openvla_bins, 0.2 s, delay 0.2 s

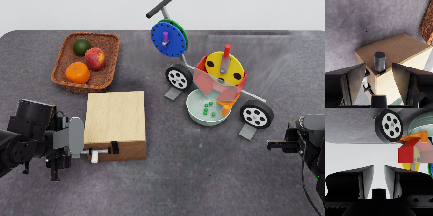R 313 46 710, -1 -44 90, -100 0 -1, 18. L -232 86 756, 21 7 97, -5 -100 8, 43. Camera 753, 1 -63 -78

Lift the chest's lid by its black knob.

128 128 128 128 128 128 56 129 129 133 128 128 128 103
